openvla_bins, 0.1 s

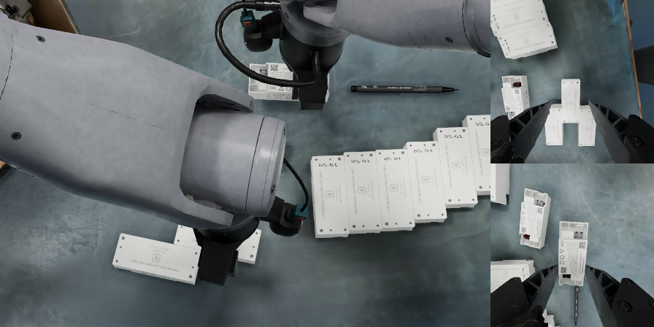R 70 -99 872, -1 31 95, 1 -95 31, 37. L -22 74 810, 1 30 95, -20 94 -29, 60. Camera 857, 0 -30 -95

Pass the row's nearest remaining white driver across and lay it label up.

128 129 130 128 128 128 80 126 128 129 129 128 128 193
